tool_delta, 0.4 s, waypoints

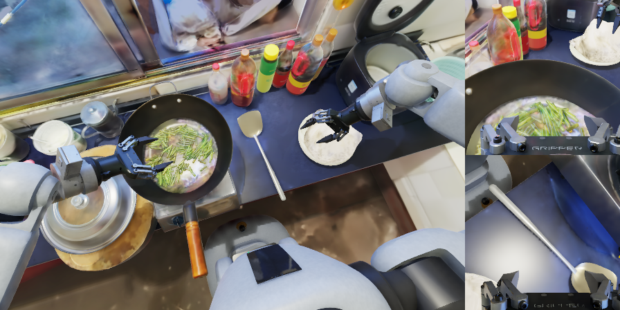R 260 686 273, -54 84 -9, -78 -45 43, 79. L -190 578 186, 64 60 47, 59 0 -81, 81. Camera 886, 0 96 29, 100 0 0

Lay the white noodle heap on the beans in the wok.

R484433440485501546501 L583547620480497519499
